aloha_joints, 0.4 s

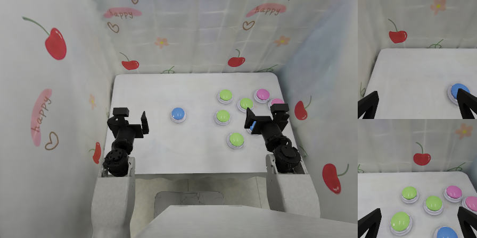R joints 30 -3 -2 125 -4 -26 0, 451 -239 304, 93 0 -36, 0 -100 -1, 89. L joints -31 3 3 -125 4 27 0, 441 244 295, 92 0 -39, 0 -100 1, 89. Torso joints -130. Base. Head 0 66. Camera 160 59 901, 40 1 -92, 0 -100 -1
[-0.545, 0.046, 0.047, -2.187, 0.066, 0.471, 0.008, 0.99, 0.527, -0.048, -0.035, 2.181, -0.072, -0.449, -0.002, 0.99, -0.130, 0.000, 0.000, 0.000, 0.000, 1.158]

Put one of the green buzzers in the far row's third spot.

[-0.545, 0.046, 0.047, -2.187, 0.066, 0.471, 0.008, 0.99, 0.527, -0.048, -0.035, 2.181, -0.072, -0.449, -0.002, 0.99, -0.130, 0.019, 0.007, 0.001, 0.000, 1.158]
